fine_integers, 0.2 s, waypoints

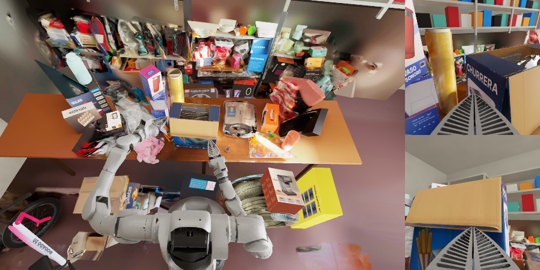R 558 -79 239, 90 34 26, 35 -94 0, 0. L 674 203 311, 78 -53 -34, -56 -83 0, 0. Camera -113 -27 1400, 53 0 -85, 2 -100 2
55780,-7948,23906,-17240,-3162,-22549,0,67370,20260,31067,22235,-6788,15598,0

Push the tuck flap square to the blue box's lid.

55790,-8432,24484,-17337,-3090,-22577,0,67374,20267,31083,22224,-6785,15626,0
